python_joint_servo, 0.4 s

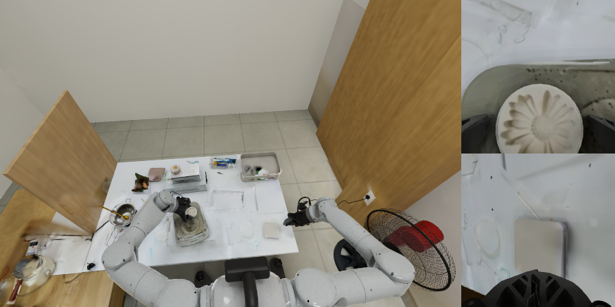R joints -15 -4 -5 -103 140 56 -12, 342 -263 91, 11 61 -79, -14 -77 -62, 0. L joints 12 -31 7 -77 -38 19 -53, 483 248 38, 15 -45 -88, -95 -31 -1, 77. Camera -76 45 1201, 64 -4 -76, -8 -100 -1
right.servo_j([-0.270, -0.068, -0.089, -1.798, 2.437, 0.982, -0.212])
right.gripper.move(0.000)
left.servo_j([0.214, -0.544, 0.124, -1.336, -0.656, 0.338, -0.929])
left.gripper.move(0.077)

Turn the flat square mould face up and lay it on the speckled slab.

left.servo_j([0.196, -0.521, 0.121, -1.351, -0.654, 0.343, -0.954])
left.gripper.move(0.078)
